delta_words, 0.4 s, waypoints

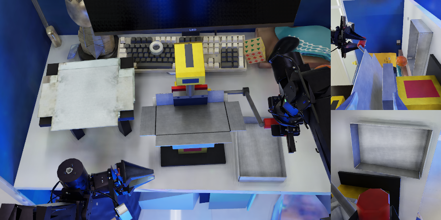R 216 784 429, -1 97 23, 2 23 -97, 24. L -96 860 336, 99 0 14, 0 100 1, 34. Camera 1011, -6 85 52, 100 7 0

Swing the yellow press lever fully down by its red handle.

R left 1 up 74 away 78 tipaway 25 close 24 L right 7 up 1 away 14 tipaway 0 open 1
